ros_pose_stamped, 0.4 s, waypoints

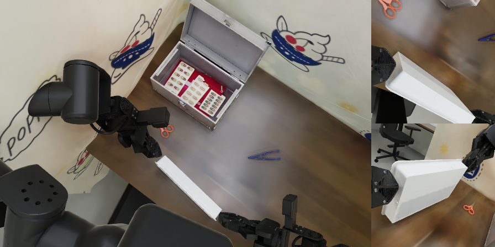R 158 -109 130, -14 86 -49, 54 -35 -77, 0. L 225 149 141, -12 -52 -84, -87 -35 34, 0. Camera 174 24 1085, 18 10 -98, 48 -88 0
right_pose: {position: {x: 0.1579, y: -0.1085, z: 0.1298}, orientation: {x: -0.819, y: -0.278, z: -0.084, w: 0.496}}
right_gripper: {position: 0.0000}
left_pose: {position: {x: 0.2246, y: 0.1490, z: 0.1406}, orientation: {x: 0.817, y: -0.504, z: 0.090, w: 0.266}}
left_gripper: {position: 0.0000}

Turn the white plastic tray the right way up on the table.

right_pose: {position: {x: 0.1662, y: -0.1072, z: 0.1079}, orientation: {x: -0.817, y: -0.289, z: -0.096, w: 0.490}}
left_pose: {position: {x: 0.2250, y: 0.1413, z: 0.1168}, orientation: {x: 0.808, y: -0.511, z: 0.097, w: 0.276}}
